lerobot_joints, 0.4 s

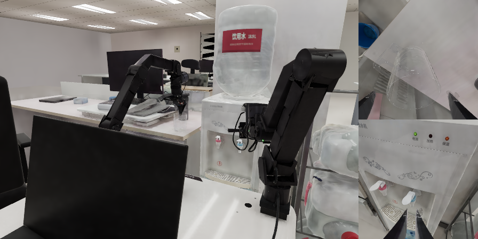R joints 30 67 8 44 9 0, 298 -162 114, 89 35 -29, 36 -93 1, 10. L joints -7 127 119 -70 -2 -141, 476 251 117, 17 -1 -99, 70 71 12, 87. Camera -551 -320 374, 85 47 -25, 48 -88 0
{"right_j1.pos": 29.5, "right_j2.pos": 67.4, "right_j3.pos": 8.4, "right_j4.pos": 43.7, "right_j5.pos": 8.6, "right_j6.pos": 0.4, "right_grip.pos": 11, "left_j1.pos": -7.3, "left_j2.pos": 126.5, "left_j3.pos": 119.1, "left_j4.pos": -70.2, "left_j5.pos": -1.8, "left_j6.pos": -141.0, "left_grip.pos": 99}

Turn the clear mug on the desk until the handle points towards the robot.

{"right_j1.pos": 29.5, "right_j2.pos": 67.4, "right_j3.pos": 8.4, "right_j4.pos": 43.7, "right_j5.pos": 8.6, "right_j6.pos": 0.4, "right_grip.pos": 10, "left_j1.pos": -7.7, "left_j2.pos": 110.9, "left_j3.pos": 100.6, "left_j4.pos": -56.8, "left_j5.pos": -3.2, "left_j6.pos": -141.0, "left_grip.pos": 100}
